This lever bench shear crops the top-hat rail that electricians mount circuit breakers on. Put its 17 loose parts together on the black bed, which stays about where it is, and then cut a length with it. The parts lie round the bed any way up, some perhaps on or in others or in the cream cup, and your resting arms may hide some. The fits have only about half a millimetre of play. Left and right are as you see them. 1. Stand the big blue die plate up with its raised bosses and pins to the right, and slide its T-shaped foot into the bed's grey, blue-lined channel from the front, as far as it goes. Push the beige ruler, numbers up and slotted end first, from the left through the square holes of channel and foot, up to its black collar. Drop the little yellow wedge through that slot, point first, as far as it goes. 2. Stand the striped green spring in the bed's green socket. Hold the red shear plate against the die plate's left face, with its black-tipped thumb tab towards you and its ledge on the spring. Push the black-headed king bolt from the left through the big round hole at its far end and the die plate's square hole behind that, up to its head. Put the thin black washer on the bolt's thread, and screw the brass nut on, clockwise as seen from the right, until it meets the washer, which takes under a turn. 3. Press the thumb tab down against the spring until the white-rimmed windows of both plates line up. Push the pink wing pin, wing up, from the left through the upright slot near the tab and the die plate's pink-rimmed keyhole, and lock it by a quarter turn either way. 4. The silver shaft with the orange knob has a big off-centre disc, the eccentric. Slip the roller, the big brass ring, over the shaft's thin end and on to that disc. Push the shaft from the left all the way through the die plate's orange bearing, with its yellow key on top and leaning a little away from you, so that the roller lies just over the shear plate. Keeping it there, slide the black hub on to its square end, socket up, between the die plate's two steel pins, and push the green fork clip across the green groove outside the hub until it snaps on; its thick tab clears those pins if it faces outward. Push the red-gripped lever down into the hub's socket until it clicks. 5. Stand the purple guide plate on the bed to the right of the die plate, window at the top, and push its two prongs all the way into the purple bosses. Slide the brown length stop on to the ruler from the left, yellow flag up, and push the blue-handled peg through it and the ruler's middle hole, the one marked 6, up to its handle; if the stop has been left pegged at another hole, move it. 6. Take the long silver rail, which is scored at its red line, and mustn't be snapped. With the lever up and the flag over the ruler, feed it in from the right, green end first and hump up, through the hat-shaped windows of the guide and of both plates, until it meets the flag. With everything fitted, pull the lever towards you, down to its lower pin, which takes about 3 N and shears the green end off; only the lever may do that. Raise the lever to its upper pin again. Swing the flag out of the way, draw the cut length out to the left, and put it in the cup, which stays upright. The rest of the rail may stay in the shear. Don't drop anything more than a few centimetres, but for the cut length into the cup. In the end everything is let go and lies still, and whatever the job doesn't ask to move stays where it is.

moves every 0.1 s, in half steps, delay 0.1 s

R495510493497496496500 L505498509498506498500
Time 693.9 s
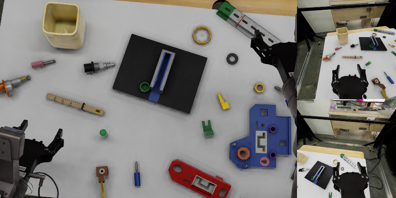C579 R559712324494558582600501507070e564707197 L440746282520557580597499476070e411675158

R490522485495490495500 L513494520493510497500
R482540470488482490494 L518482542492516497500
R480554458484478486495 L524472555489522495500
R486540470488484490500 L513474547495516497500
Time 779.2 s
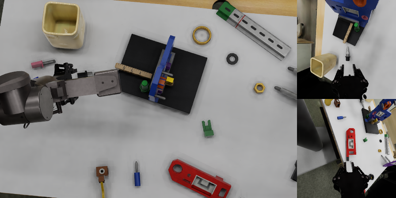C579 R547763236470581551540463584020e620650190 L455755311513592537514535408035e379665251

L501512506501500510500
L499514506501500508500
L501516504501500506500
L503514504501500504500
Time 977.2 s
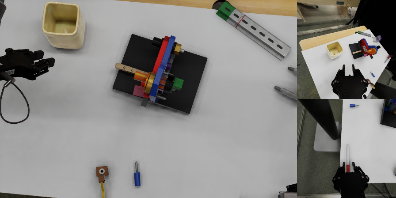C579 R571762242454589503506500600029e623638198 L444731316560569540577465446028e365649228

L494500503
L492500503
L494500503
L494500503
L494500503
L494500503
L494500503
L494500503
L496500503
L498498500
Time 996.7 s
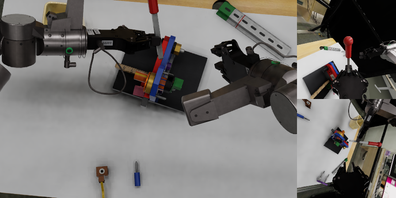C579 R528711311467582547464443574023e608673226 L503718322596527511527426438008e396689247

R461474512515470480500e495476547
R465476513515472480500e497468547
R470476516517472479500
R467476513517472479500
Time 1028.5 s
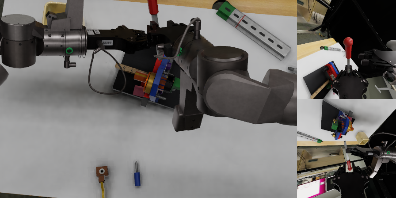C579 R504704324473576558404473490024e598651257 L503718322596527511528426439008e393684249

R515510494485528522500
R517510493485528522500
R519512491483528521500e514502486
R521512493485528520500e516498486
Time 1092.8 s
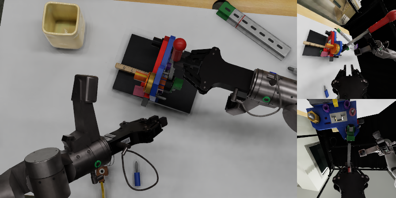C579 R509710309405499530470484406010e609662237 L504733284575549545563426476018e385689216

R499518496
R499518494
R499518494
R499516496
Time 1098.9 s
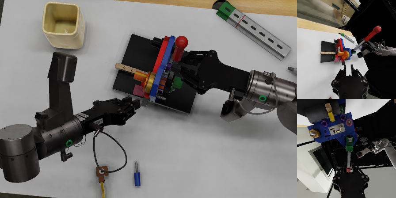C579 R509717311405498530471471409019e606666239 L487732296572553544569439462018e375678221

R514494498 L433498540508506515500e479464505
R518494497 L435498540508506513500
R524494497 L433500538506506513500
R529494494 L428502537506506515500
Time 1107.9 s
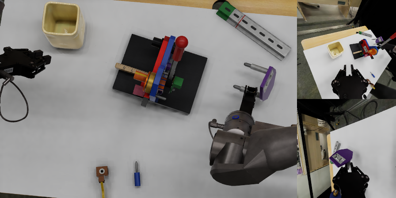C579 R554757304527575560488564424012e591652261 L443731317559570540577466446018e365655225

R422492493508490517490
R449496493506494511490
R449498493506492511490
R435494495508492515490
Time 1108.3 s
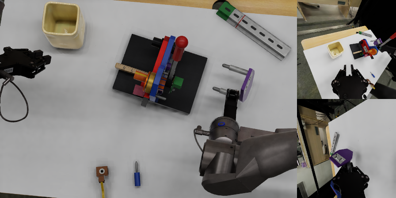C579 R542756303517574565486567427012e589655262 L443731317559570540577466446018e365655225

R422494489508492517490
R446498492506494511490
R454500492504494512490
R453496495506496513490
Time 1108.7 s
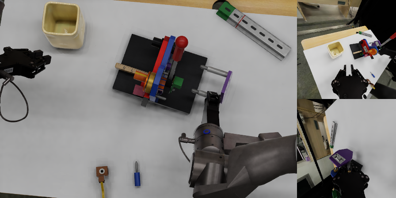C579 R530755302506572569483569429012e587658262 L443731317559570540577466446018e365655225

R454496492506496511490e497526492
R463496493505496509490e499526490
R473500494503498508490
R479504497
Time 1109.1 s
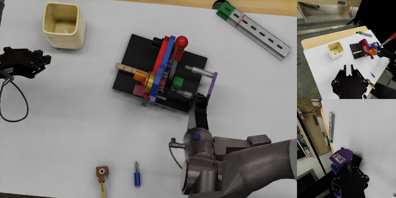C579 R523755300500570571479569431012e586661262 L443731317559570540577466446018e365655225

R482506501503498504490
R484506502
R488508500502500502490e499520492
R486510498501500504490e501522490
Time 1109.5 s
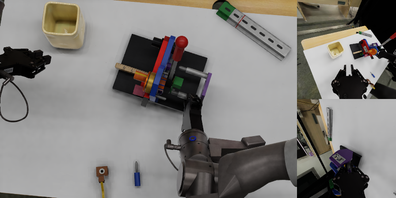C579 R519755301497569572479570432012e585663261 L443731317559570540577466446018e365655225

R488510498
R494504501
R496500501
hold
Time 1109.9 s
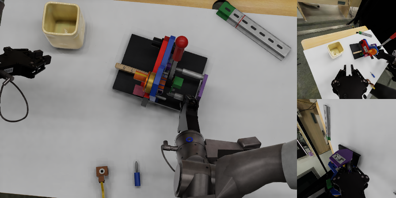C579 R518757300497569572478570432012e584666260 L443731317559570540577466446018e365655225

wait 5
R494502503
R489504506
R491504505498500502490
R492502503
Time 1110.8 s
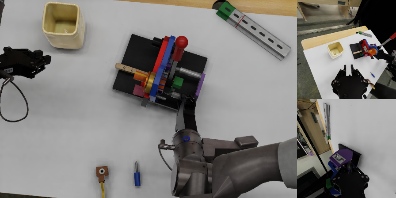C579 R516757301496569572477570432012e583666261 L443731317559570540577466446018e365655225

R492502503
R492502503
R492502501
R492502501
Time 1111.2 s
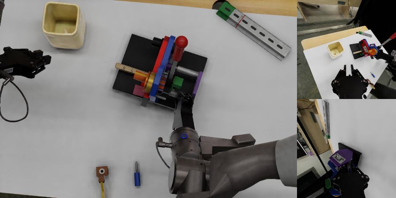C579 R515757302496569572477569432012e582666261 L443731317559570540577466446018e365655225

R500500500
hold
hold
hold
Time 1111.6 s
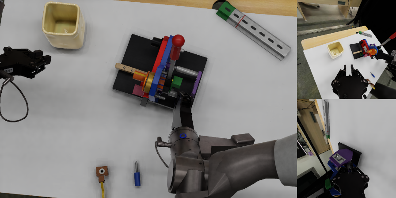C579 R515757302496570572477569432012e582666261 L443731317559570540577466446018e365655225

hold
R496500501
R494500503
R492500503
R500500500
R500500500
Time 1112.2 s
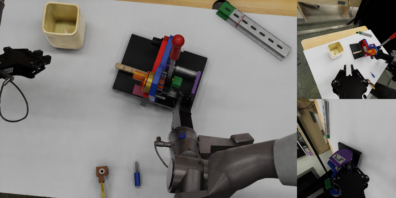C579 R515757302496570572477569431012e582666262 L443731317559570540577466446018e365655225

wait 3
R496500501
R494500503
R500500500
hold
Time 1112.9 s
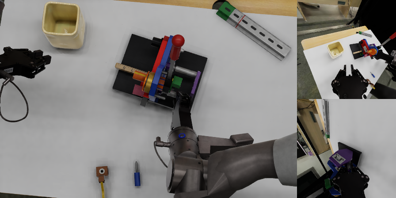C579 R514757302496570572477569431012e582666261 L443731317559570540577466446018e365655225

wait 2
R506500497
R512500496
R510500497
R504500499
hold
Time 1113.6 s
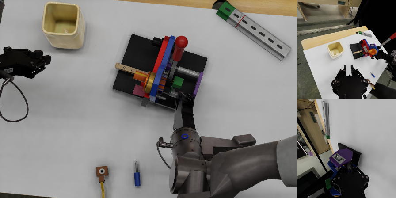C579 R516757302496570572477569432012e583666261 L443731317559570540577466446018e365655225

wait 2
R498500500
R494500501500500502490
R490500501
R490500501
R490500501
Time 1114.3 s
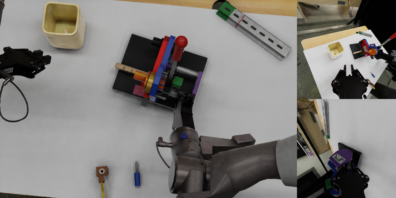C579 R515757302496569572476569432012e583666261 L443731317559570540577466446018e365655225

R500500500
R500500500
hold
hold
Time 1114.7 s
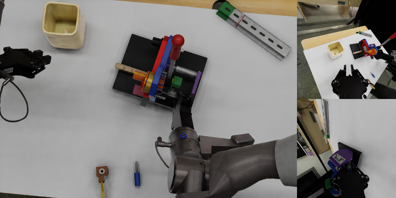C579 R515757302495570572476569432012e582666261 L443731317559570540577466446018e365655225

hold
R496500501
R494500503
R490500503
R500500500
R500500500
R500498498
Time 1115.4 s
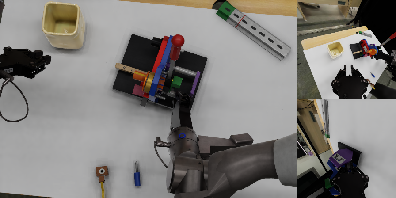C579 R514757302495570572476569432012e582666261 L443731317559570540577466446018e365655225

hold
hold
hold
hold
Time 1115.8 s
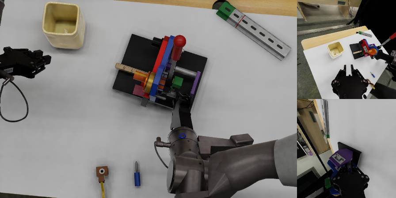C579 R514757302495570572476569432012e582667261 L443731317559570540577466446018e365655225

R496500503
R492500503
R490500503
R490500503
R490500503
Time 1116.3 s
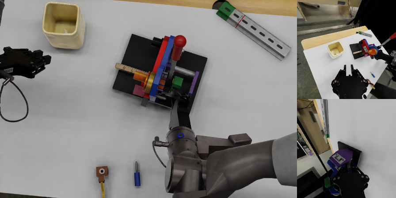C579 R513757302495570572476569432012e581667262 L443731317559570540577466446018e365655225

R490500503
R490500503
R490500503
R490500503
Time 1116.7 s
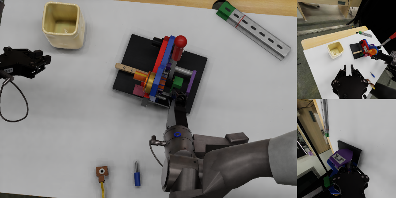C579 R511757303495570572476569432012e580667262 L443731317559570540577466446018e365655225

R490500503
R500500500
hold
hold
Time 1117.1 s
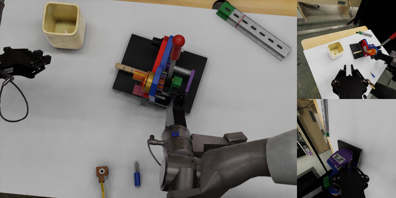C579 R511757303496570572476569432012e579668262 L443731317559570540577466446018e365655225

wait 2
R496500501
R494500503
R492500503
R500500500
hold
R500498500
hold
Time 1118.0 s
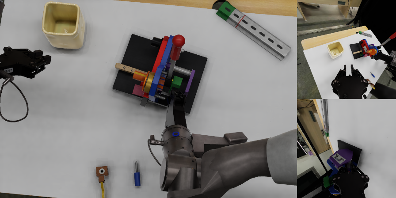C579 R511757303496570572476569432012e579668262 L443731317559570540577466446018e365655225

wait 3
R496500501
R494500501
R492500503
R488500504
R500500500
hold
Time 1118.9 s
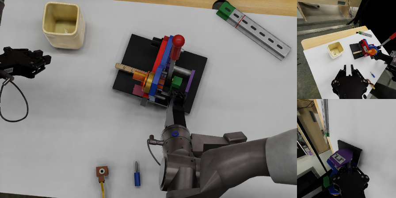C579 R511757303496570572477569432012e579668262 L443731317559570540577466446018e365655225

R500500498
hold
hold
R500500500500500498514
R500500500500500498511
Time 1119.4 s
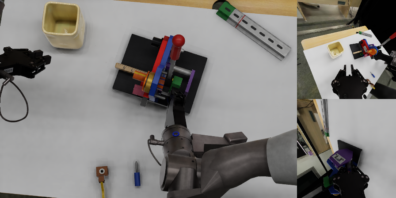C579 R511757303496569572476569432013e579667262 L443731317559570540577466446018e365655225

R500500500500500500508
hold
hold
hold
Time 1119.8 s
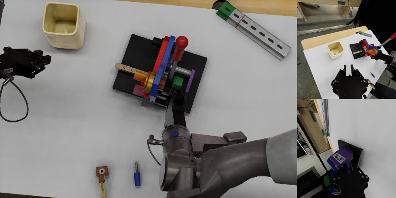C579 R511757303495569572476569432021e580667262 L443731317559570540577466446018e365655225

R503494490
R502488484
R502478473
R501472467
R500482472485508508500
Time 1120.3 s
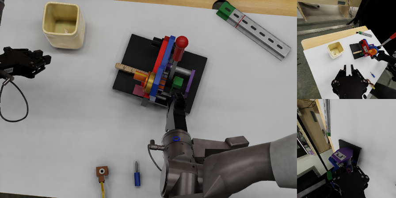C579 R511752299496569572476570432021e582667261 L443731317559570540577466446018e365655225

R499492480474516516500
R499488492474518518500
R497488492474520518500e517472504
R497488492474520518500e515472504
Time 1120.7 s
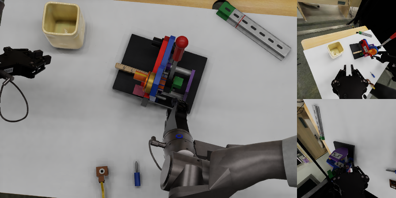C579 R511752294495582557460551424021e586664260 L443731317559570540577466446018e365655225

R495488493474520518500
R497490490474522518500
R495492491475522520500
R493492491477522520500
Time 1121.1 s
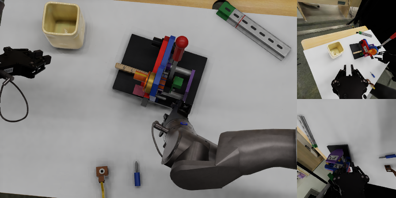C579 R509750291490591541443529423021e589661259 L443731317559570540577466446018e365655225

R495494491476522518500
R492496487474522518500
R492496487474524518500
R490496485476526518506
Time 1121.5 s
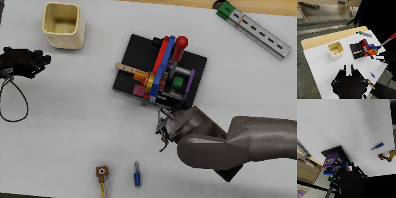C579 R508749288483595526429507430021e593661257 L443731317559570540577466446018e365655225

R490498485476526518506
R489500481476526518505
R490500483478526517500
R487500482476526518500
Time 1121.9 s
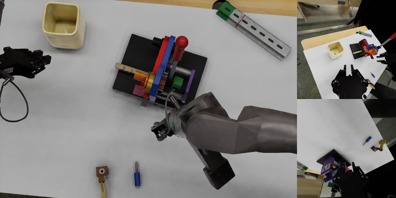C579 R505748284474596514417486445027e595662255 L443731317559570540577466446018e365655225

R487500482476526516500
R486502484478528515500
R485502482478528515500
R485502480478528513505
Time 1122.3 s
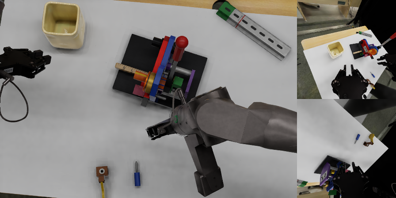C579 R502748280465594504411469466027e597664252 L443731317559570540577466446018e365655225

R485502480478528513505
R485504480478530513500
R485506480480530513500
R483506478480530513500
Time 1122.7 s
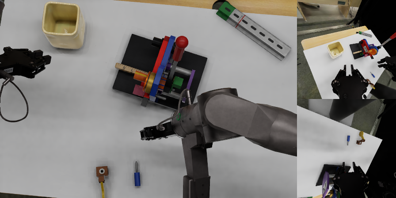C579 R498748277456590499410456491031e598667249 L443731317559570540577466446018e365655225

R482504476479532511500
R480504477479532511500
R480506477479530509500
R480506477479530509506
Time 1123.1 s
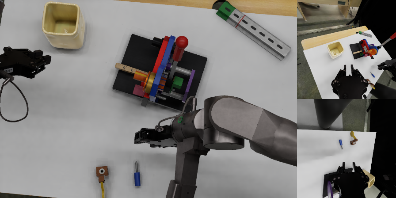C579 R494749273449586498415450519031e599670245 L443731317559570540577466446018e365655225

R480506477479532509506
R480508477479532507505
R480508477480532505500
R479506479480532505500
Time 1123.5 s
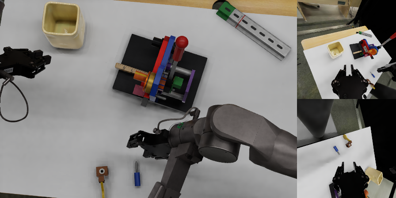C579 R491750269445583499425451545037e599674241 L443731317559570540577466446018e365655225

R477506477480532505500
R477508479480532503500
R476508475480532501500
R477508477480532499500
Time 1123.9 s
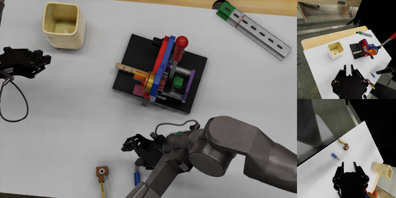C579 R487752266444583502440459569037e598678238 L443731317559570540577466446018e365655225

R477508477480532499500
R477508481479532497500
R477510481479530497500
R477510481479530495500
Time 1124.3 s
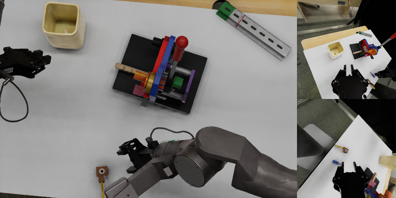C579 R484754263447585503458471586037e594684236 L443731317559570540577466446018e365655225

R479512483479530493500
R480512485479528491500
R482514486478528489500
R482514488478528487500e453532497
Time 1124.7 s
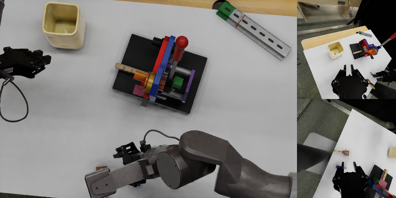C579 R481757261455589501477487597037e587689236 L443731317559570540577466446018e365655225

R482514488478526487500
R485508492487514494500
R489508495492504497500
R493512497493504497500
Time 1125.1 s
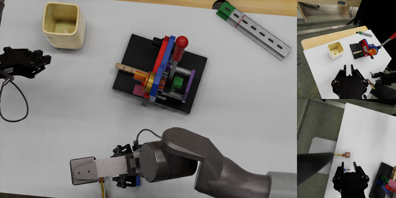C579 R479759259461592496488499599037e581693236 L443731317559570540577466446018e365655225

R492512499496504499500
R491514495496504499500
R491514495495504497500
R493508495
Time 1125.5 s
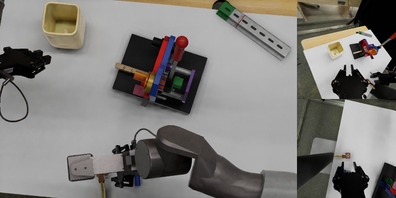C579 R478762260463593496491501600037e578694236 L443731317559570540577466446018e365655225

R495504497
R497502496
R497502494
R497500494
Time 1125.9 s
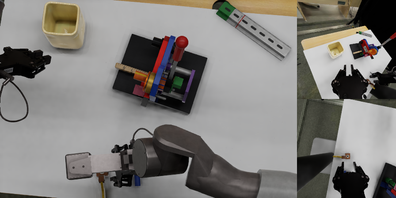C579 R477762259463593495491502600037e577695236 L443731317559570540577466446018e365655225

R497500494
R497502496
R497502496
R497500496
R497500494
R497500494
R497500496
R497500496
R497502496
R497502496
R497500494
R497500494
R497500496
R497500496
R497500496
R497500494
R497500494
R497500496
R497502496
R497502496
R499500496
hold
R493514495498502500500
R491524493
R491526493496502501500
R493514495
R493512497
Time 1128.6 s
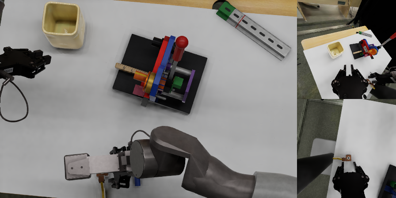C579 R476766259463593494493503600037e575696235 L443731317559570540577466446018e365655225

R492512499
R493514497
R493514497
R492516497
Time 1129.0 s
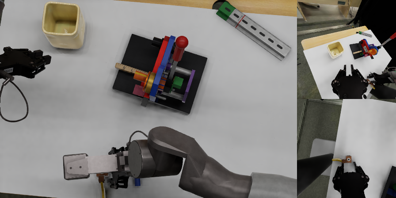C579 R475769259463593494493503600037e574697235 L443731317559570540577466446018e365655225

R493512497
R495506497500500500463
R498502498500500500463
R500502498500498500476
